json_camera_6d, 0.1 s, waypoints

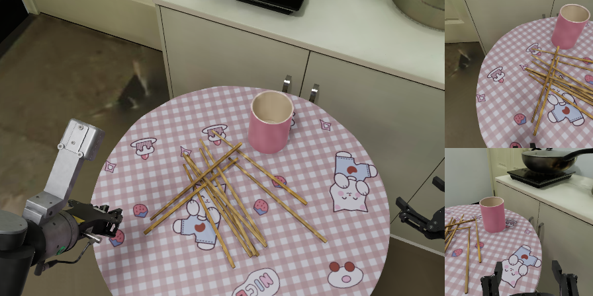R 329 78 749, -46 -59 66, 88 -41 24, 70. L -185 105 746, 23 -3 97, 92 34 -21, 16. Camera 823, 0 -53 -85
{"right": {"position": [0.329, 0.078, 0.749], "rotation": [-0.128, -0.693, -0.710, 0.881, -0.408, 0.240], "gripper": 0.070}, "left": {"position": [-0.185, 0.105, 0.746], "rotation": [0.326, -0.939, -0.104, 0.916, 0.342, -0.211], "gripper": 0.016}}

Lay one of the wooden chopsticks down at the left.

{"right": {"position": [0.329, 0.078, 0.749], "rotation": [-0.128, -0.693, -0.710, 0.881, -0.408, 0.240], "gripper": 0.070}, "left": {"position": [-0.161, 0.091, 0.761], "rotation": [0.372, -0.924, -0.090, 0.893, 0.383, -0.236], "gripper": 0.015}}
